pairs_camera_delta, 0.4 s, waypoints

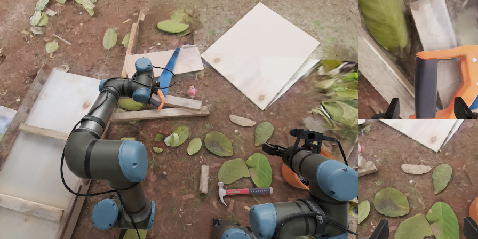R 368 102 723, 8 -12 99, 98 19 -6, 88. L -158 -125 1152, 0 37 93, 53 -79 32, 69. Camera 1135, 0 -38 -93

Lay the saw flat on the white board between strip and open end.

L: position x=+0 y=+17 z=+45 rotation rx=-0.6 ry=+0.4 rz=-0.2 grip=-10
